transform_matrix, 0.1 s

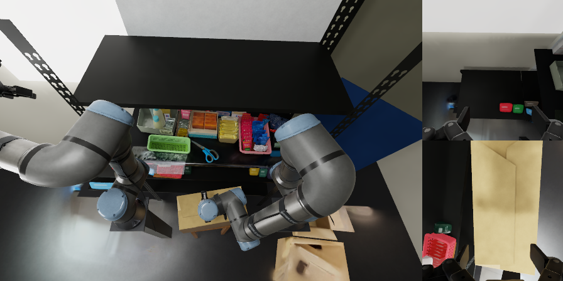R 47 28 -40, 26 4 -96, -95 -15 -26, 87. L 377 765 414, 48 0 -88, 0 -100 0, 88. Camera -174 17 1015, 51 -2 -86, 0 -100 2
right matrix: 0.159 -0.953 0.259 0.047 -0.987 -0.153 0.044 0.028 -0.002 -0.262 -0.965 -0.040; gripper: 0.087
left matrix: 0.878 0.001 0.479 0.377 0.002 -1.000 -0.002 0.765 0.479 0.003 -0.878 0.414; gripper: 0.088

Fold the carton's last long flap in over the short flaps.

done
